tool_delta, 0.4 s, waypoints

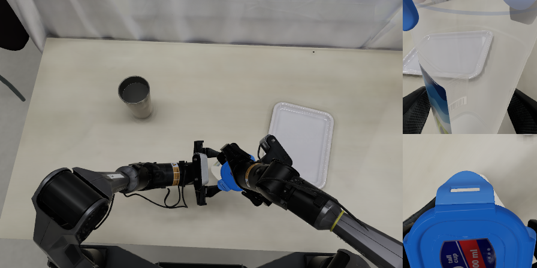R 90 730 165, -20 94 29, 61 35 -71, 98. L 62 797 185, 91 38 16, 5 28 -96, 73. Camera 912, 0 94 34, 100 0 0

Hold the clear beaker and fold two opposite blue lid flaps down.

R501501497500500499502 L491500500500495501482
